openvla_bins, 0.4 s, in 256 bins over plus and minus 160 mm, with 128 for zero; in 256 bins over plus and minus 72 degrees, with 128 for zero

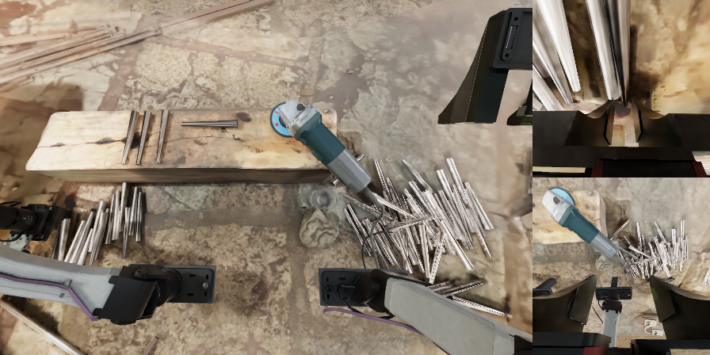R 286 -83 278, 3 -22 98, 100 3 -2, 87. L -658 120 681, 0 36 93, -100 -1 1, 28. Camera 703, 0 -27 -96

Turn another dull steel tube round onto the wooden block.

128 128 128 128 128 128 255 127 128 127 128 128 127 0
